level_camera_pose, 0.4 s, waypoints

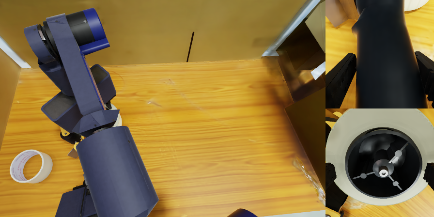R -167 500 192, 0 100 0, 65 0 76, 81. L -151 543 44, -20 70 69, 96 -1 29, 47. Camera 575, 3 92 40, 100 -4 0
R458625298500600500565500576081 L462636261480570569596499529047

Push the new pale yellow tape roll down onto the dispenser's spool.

R458626298500600500566500576082 L462636261480570569596499529002
